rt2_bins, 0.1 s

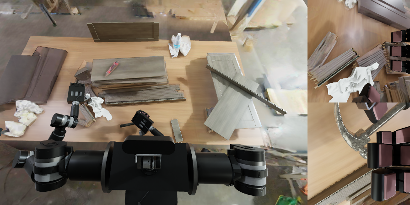R 398 90 83, 6 65 -76, 99 9 15, 0, tips -16 94 160, -29 124 152, -17 94 83, -14 114 60. L 529 560 248, 55 -52 -66, -58 -80 15, 77, tips -24 -97 160, -8 -176 184, -14 -199 159, -15 -216 130. Camera -38 -15 1370, 43 1 -90, 2 -100 0

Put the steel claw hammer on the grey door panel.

0 129 125 141 128 128 128 255 128 128 128 128 128 128 128 128 128 128 128 128 128 128 128 128 128 128 95 128 128 128 128 128 128 128 128 128 128 128 128
